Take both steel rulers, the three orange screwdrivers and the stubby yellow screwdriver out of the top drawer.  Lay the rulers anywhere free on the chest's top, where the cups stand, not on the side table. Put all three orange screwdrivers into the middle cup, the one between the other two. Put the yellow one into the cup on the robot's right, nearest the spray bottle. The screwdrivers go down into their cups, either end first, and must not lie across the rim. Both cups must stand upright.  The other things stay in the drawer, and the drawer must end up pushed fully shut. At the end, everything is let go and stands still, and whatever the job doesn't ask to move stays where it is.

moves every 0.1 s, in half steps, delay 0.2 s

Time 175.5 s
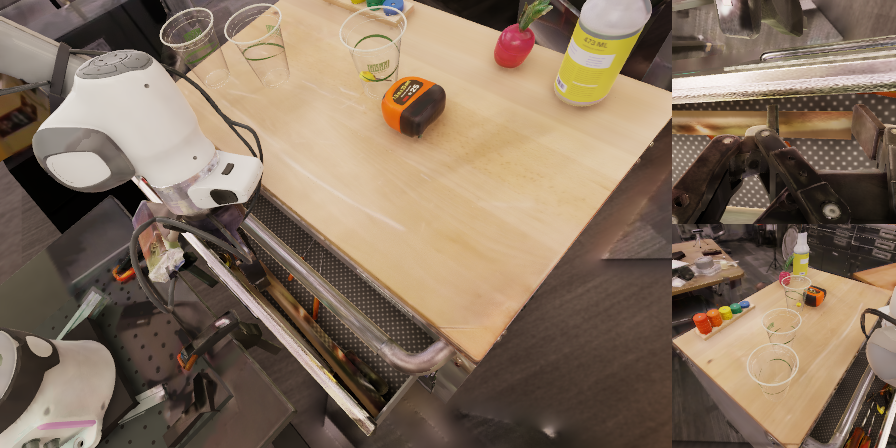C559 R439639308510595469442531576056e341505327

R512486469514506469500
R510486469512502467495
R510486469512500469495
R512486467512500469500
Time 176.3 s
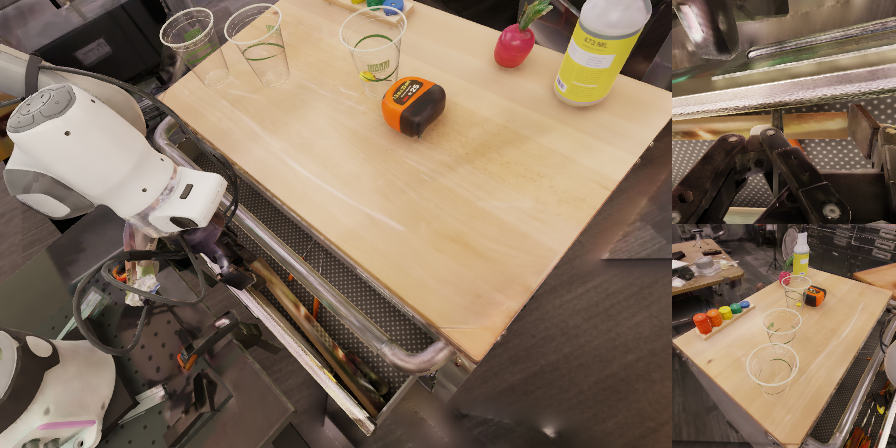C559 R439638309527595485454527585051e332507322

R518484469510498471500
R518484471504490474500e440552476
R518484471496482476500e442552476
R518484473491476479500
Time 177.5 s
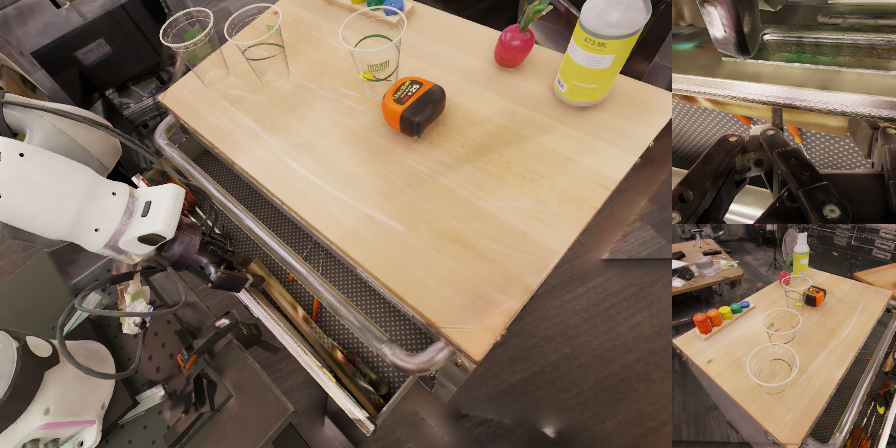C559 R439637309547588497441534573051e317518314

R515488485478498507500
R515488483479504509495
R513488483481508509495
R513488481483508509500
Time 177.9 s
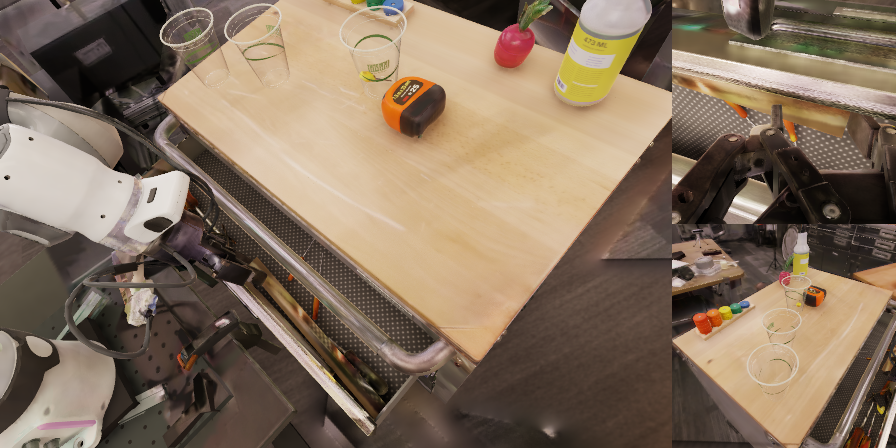C559 R440637309545589491435539565050e319516315

R515486477483510509500e570440530
R512486475483510509500e562448522
R512486475483510509500
R510488475488508505500
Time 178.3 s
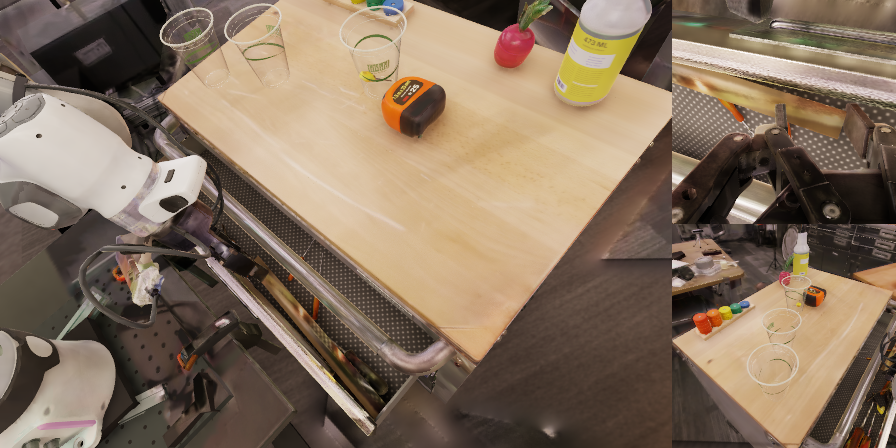C559 R440637310539591483433540562046e325511319

R510488475492506501500
R508490473496506498500
R508490473496504496500
R508490475496504496500
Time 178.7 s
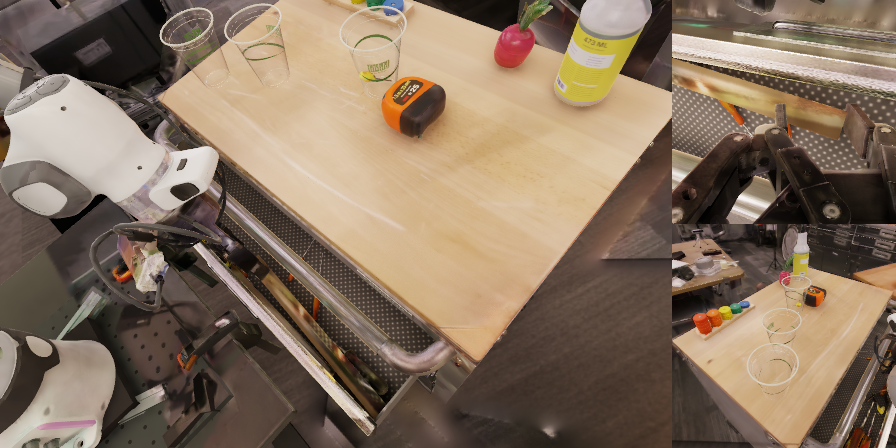C559 R440637310534591478432541561046e331506321

R510490475496504496500
R510490475498504496500
R510490475498504496500
R509488477493504488500
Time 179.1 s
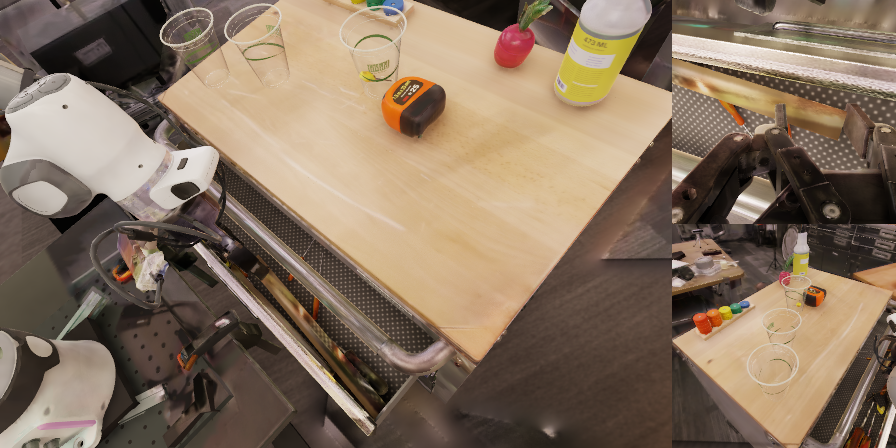C559 R440637310534591477432541561046e331506321

R509486479489502481500
R507484484486502471500
R505484484482500467500
R503484486482498463494
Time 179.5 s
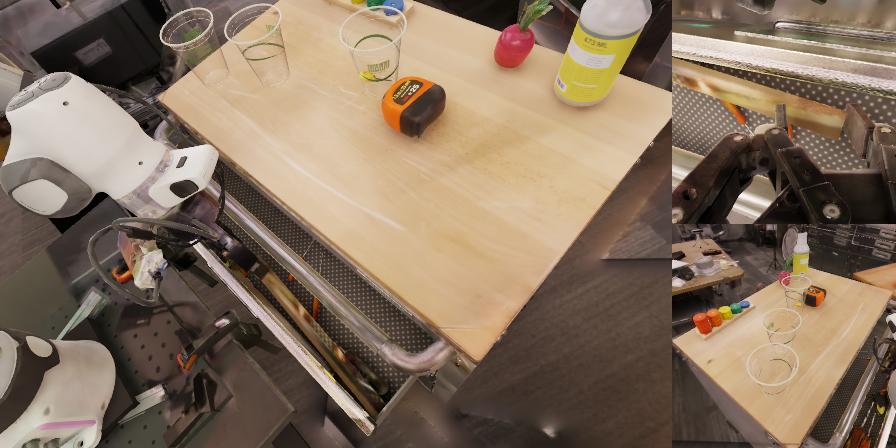C559 R440636311537589475434544561046e329507320

R505484488481496461494
R507482490479498461493
R513480487480498463500
R513482487480500463500
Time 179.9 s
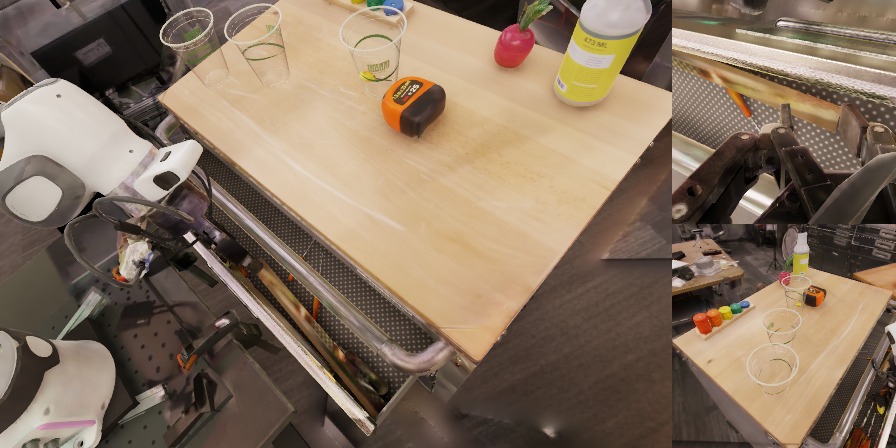C559 R439636311547583470439555557040e321512316

R511484487478502465500e407624420
R511486489478504465495e415628419
R512486493480504465495
R514486495480504465494
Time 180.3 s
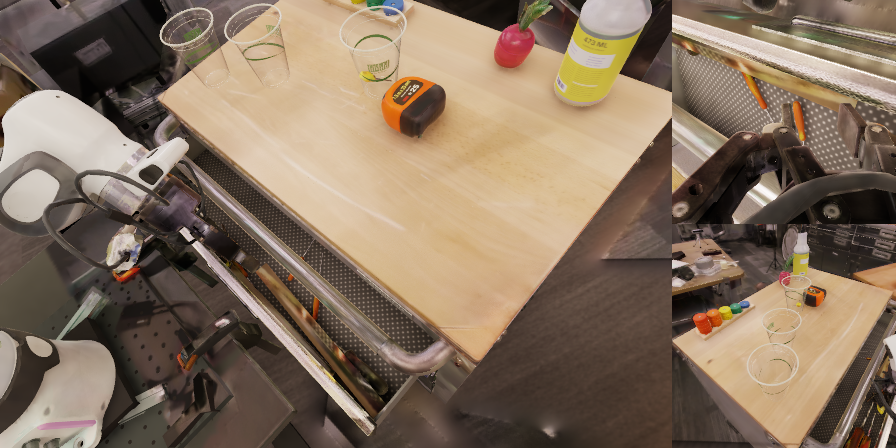C559 R439634311558572463446568549037e311523308

R516486493480506465500
R514486493486506473500
R514490493491504481500
R512490493495504486500
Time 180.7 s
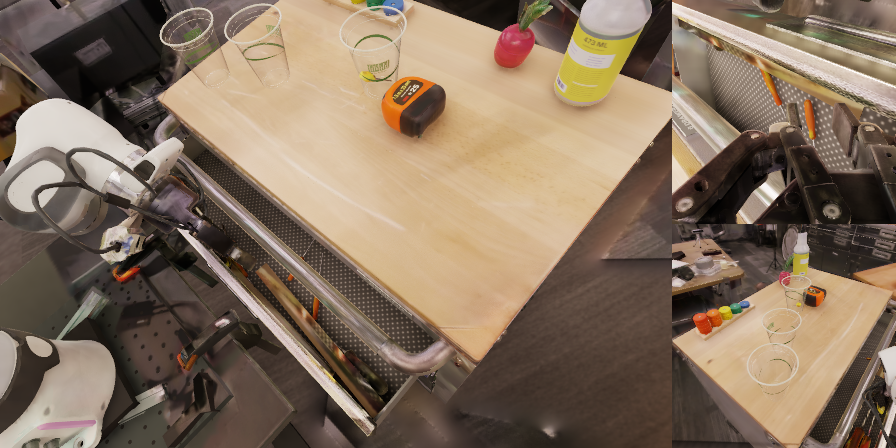C559 R439634311566561456456579542030e303534300

R507492492497504490500
R503492492499506492500
R501494492500504494500
R502494494500504494500
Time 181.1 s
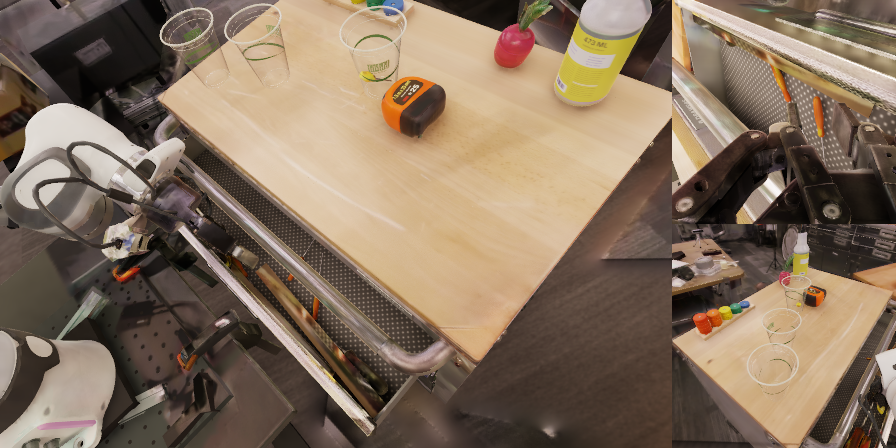C559 R440633311569556454460582540030e302540298

R500494498
hold
hold
hold
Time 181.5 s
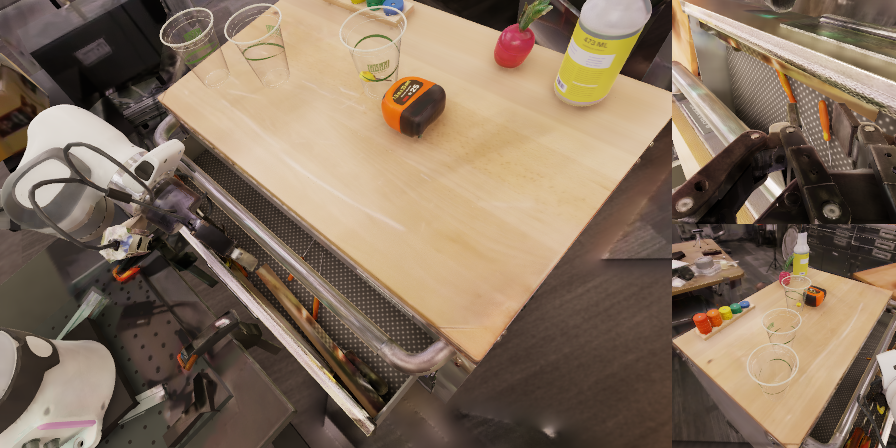C559 R440632310570554453463583541030e301542296

hold
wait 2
R498504502511500515507
R498506506522502527507
R498506506528502536512
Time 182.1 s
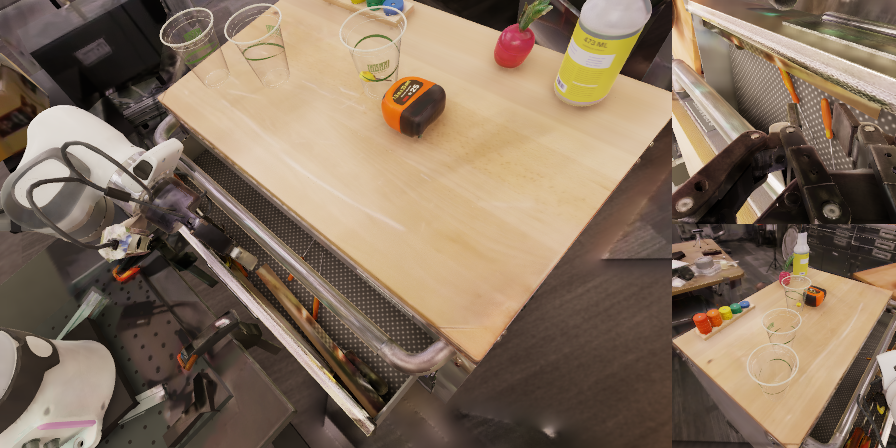C559 R440632310570554453463584541031e301542296

R498504502533502542506
R494506498533502544510
R492508495531502542505e581362581
R488508495528500536509e581374569
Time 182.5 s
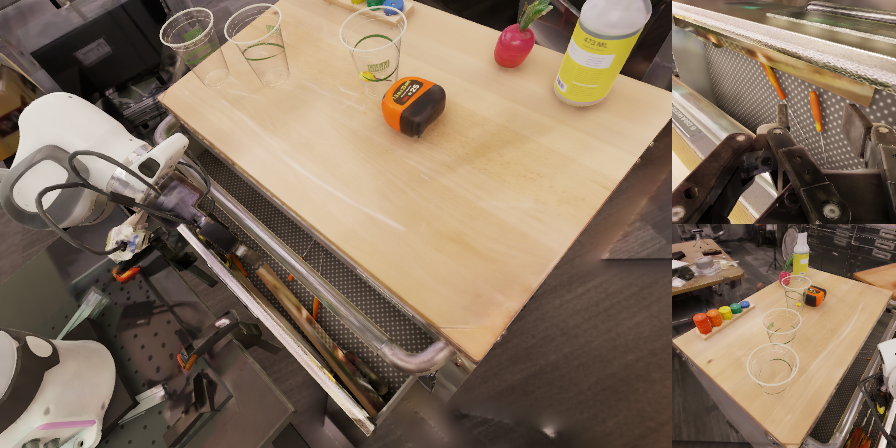C559 R442633312563566459455574550044e304536302

R490506495528498532500
R492506495526496526507
R493504492524496525500
R495502492524498525507
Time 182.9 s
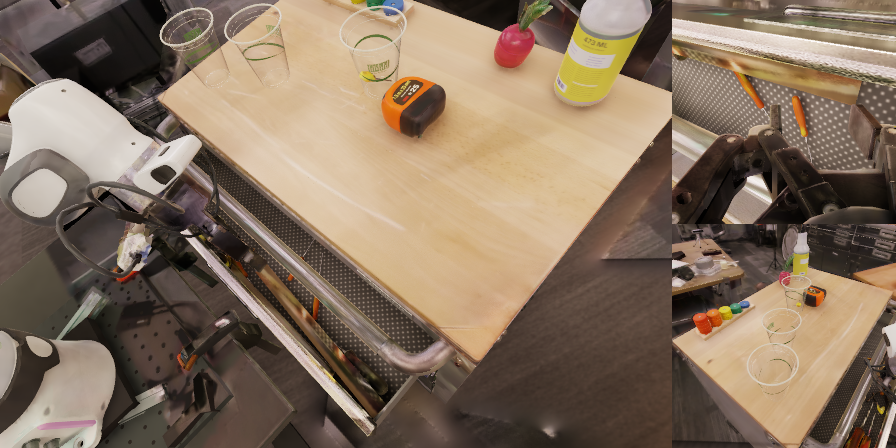C559 R441635312550580468444558559053e313524312

R499500492523498523500
R501502492523496521506e566438532
R499506490525496520500e560448528
R499512488525496518505
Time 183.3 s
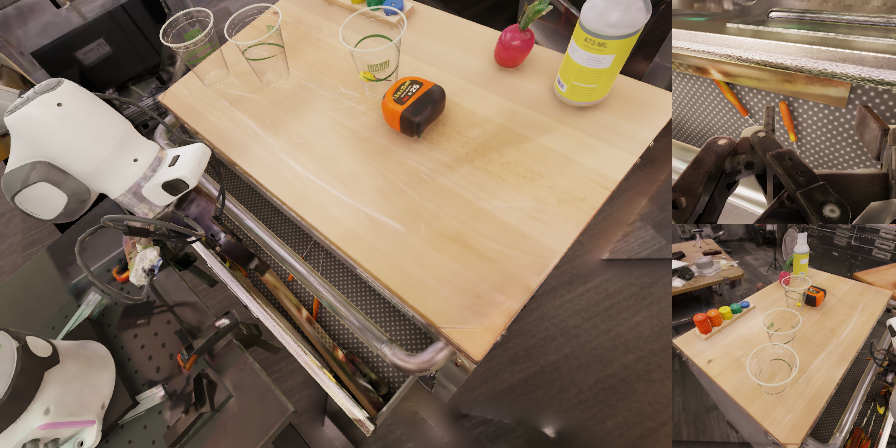C559 R441637312541588477438545564061e321516318

R499514488523496517500
R499510488519496513500
R501510488517494511500
R503510488519494509500
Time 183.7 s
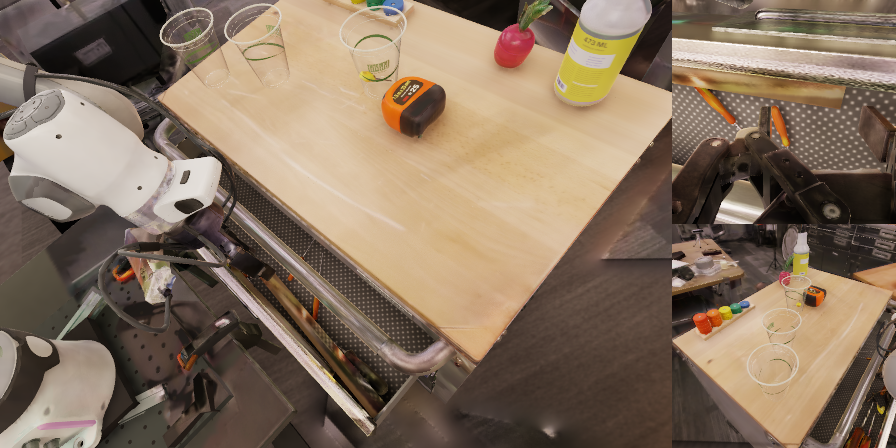C559 R441640312533594489434531569066e326514322

R505512488521494511500
R509506485514496507500e540486524
R511500483508498503500
R511498485
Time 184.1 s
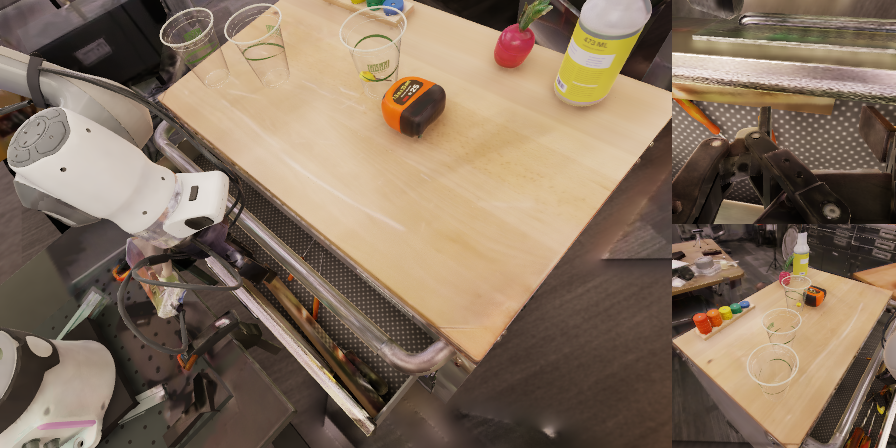C559 R440642313528596497431522569066e329514324

R505496490
R503496492
R503496492
R503496492
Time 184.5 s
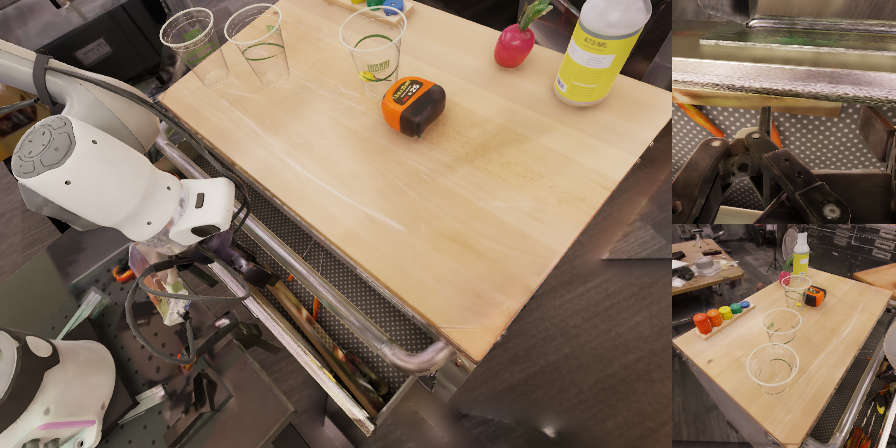C559 R441642312527596499431520570066e331514326

R501496490
R499496492
R498498496
hold
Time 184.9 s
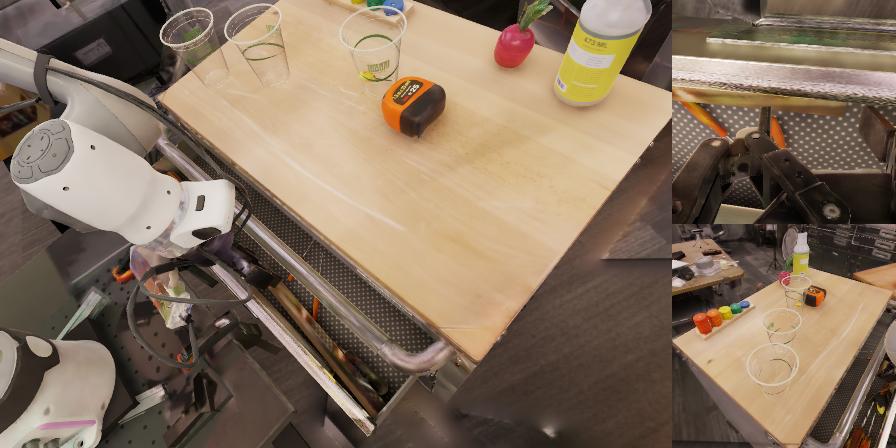C559 R442642311527596500431520569066e332513326

hold
hold
hold
hold
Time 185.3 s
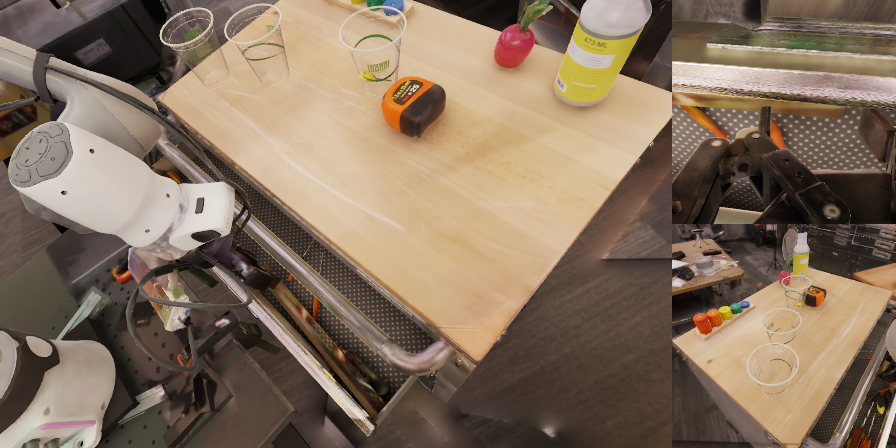C559 R441642311526596501431518570066e333512326

Re474524494
Re455548489
Re435570484
Re418592477
R506498498e408610472
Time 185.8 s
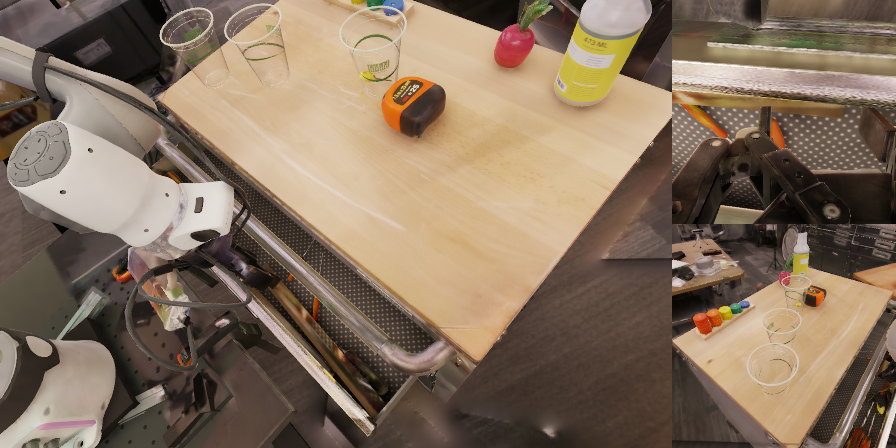C559 R441642311526597501430518569066e332513326

R508498495e410618468
R512498495498500494500e418616465
R514498493e432610464
R509500491e448600467
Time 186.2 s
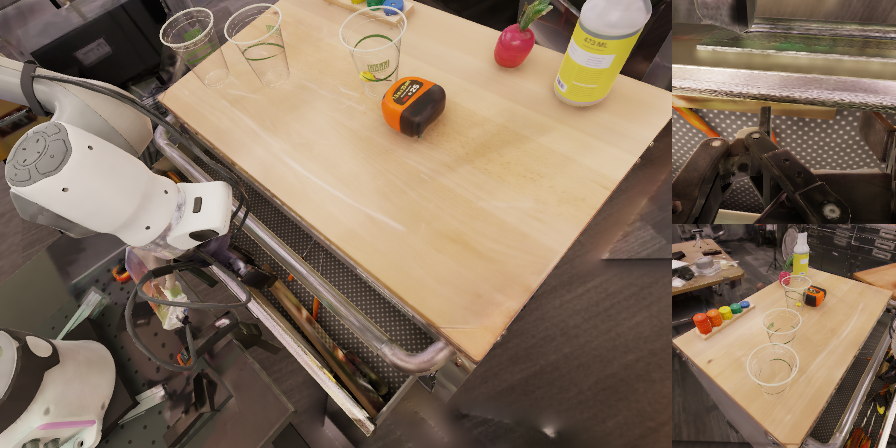C559 R440642312526597501430518569066e322524322

R503504492e458590469
R497506492e466582466
R494506496e467576462
R492504499e469576456
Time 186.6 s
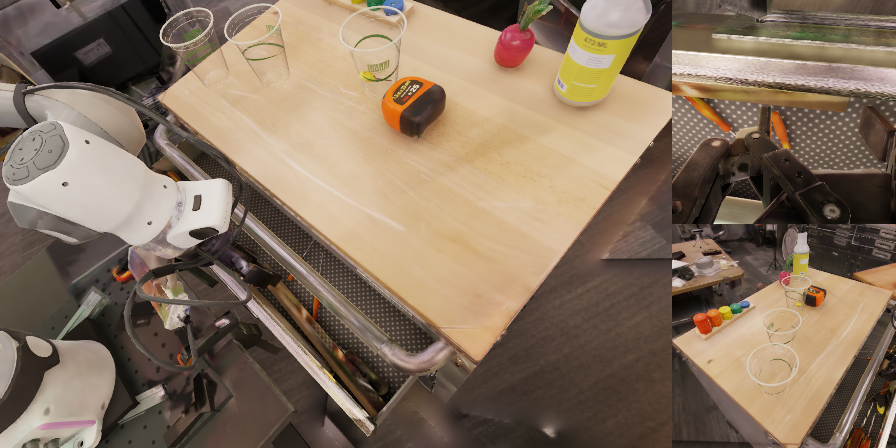C559 R443641311528596501431520569066e313539316

R492502501
R494500500
R494500502
R494502502
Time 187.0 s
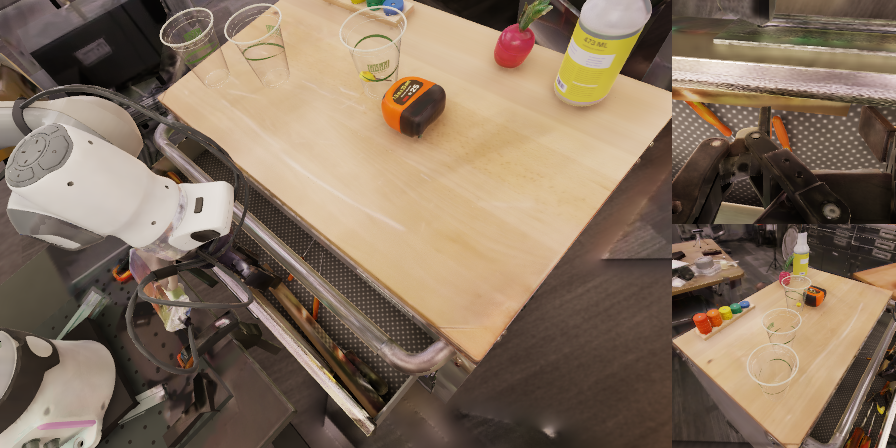C559 R442641311528596500431520569066e309549312

R494504502
R494502500
R496502500
hold
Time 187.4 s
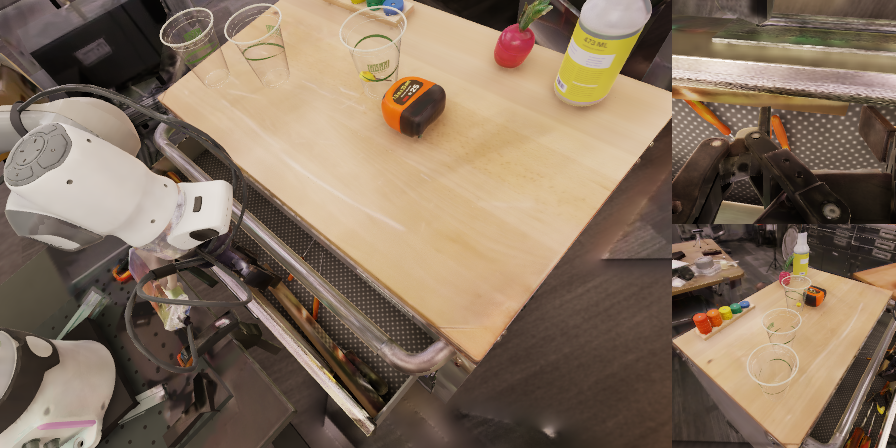C559 R442641311528596500430520569066e308551310

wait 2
R498508500498502504500
R500514500496502504500
R500516498496502504500e531458546
R504518498494502504500e538450556
R504522500494502504500
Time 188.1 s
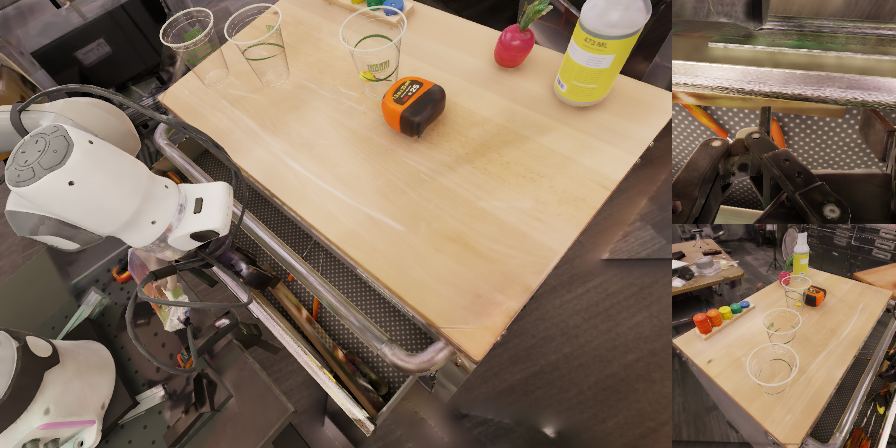C559 R442642311527596501431519569066e308551311

R504520502492498505500
R506518504492496503500e541448551
R506512504494496500500e533454542
R506508504494494500500
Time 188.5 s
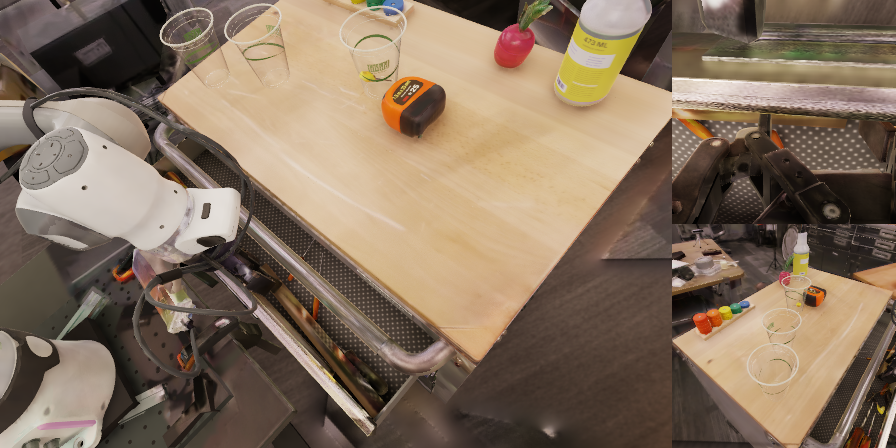C559 R441644310524597499432518571066e311548315

R504504502494494500500
R502504502494494500500
R502504502494494500500
R502504502494494500500
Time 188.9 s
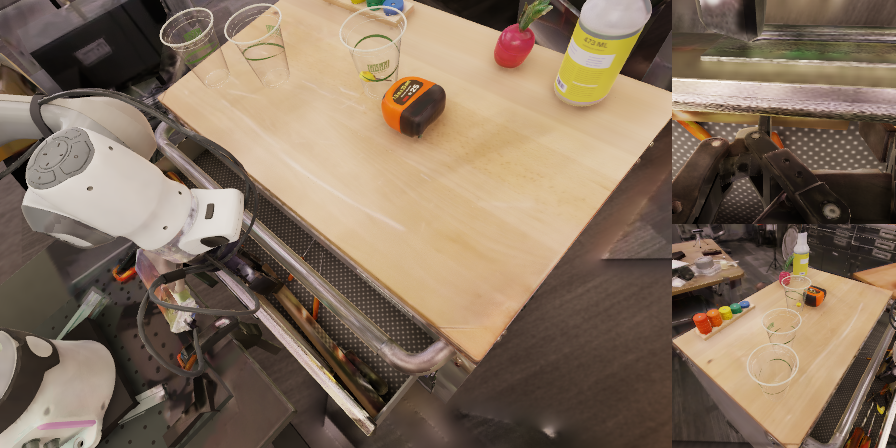C559 R442645310524597499432518572066e313545318

R502504502496496500500
R502504502
R502506502
R506504500
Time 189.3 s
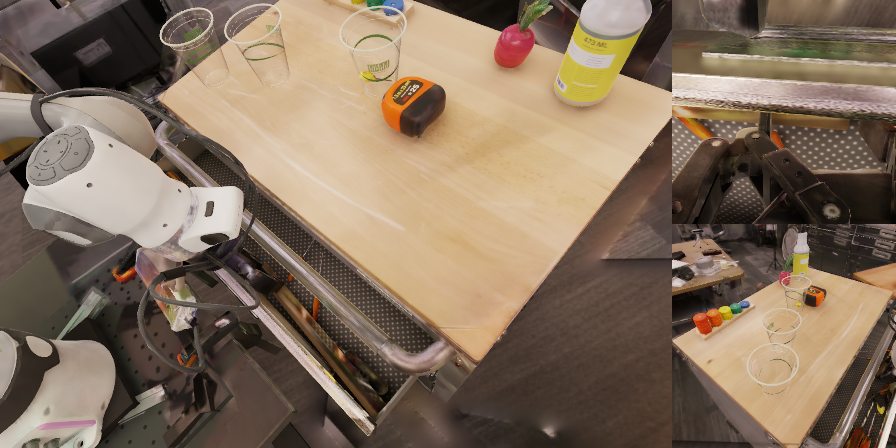C559 R442645310525597498431519570066e314544318

R510504495
R513504491
R515504489e530482532
R517502487e534480534
